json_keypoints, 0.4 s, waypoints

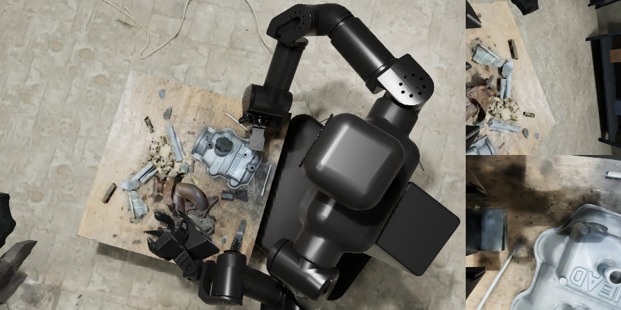R 280 -115 21, 1 0 -100, 92 40 1, 79. L 356 341 273, 78 -19 -59, -25 -97 -2, 105. Camera 224 165 1472, 5 -9 -100, -86 -52 0
{"right": {"points": [279.2, -115.7, 141.3, 234.5, -135.1, 20.9, 325.8, -95.8, 21.7]}, "left": {"points": [262.5, 364.7, 344.6, 340.5, 281.1, 272.3, 372.1, 401.6, 274.5]}}

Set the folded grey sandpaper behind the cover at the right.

{"right": {"points": [278.7, -116.6, 127.7, 234.4, -134.1, 7.5, 323.1, -96.8, 7.9]}}
